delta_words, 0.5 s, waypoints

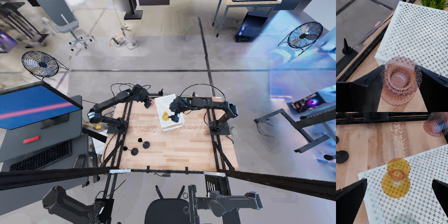R -2 759 374, -71 70 9, 12 0 99, 79. L -180 769 515, 57 73 37, 54 0 -84, 35. Camera 1010, -2 89 45, 100 2 0

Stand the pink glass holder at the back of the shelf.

R away 1 tipaway 0 open 1 L right 22 up 18 away 10 tipaway 0 close 35
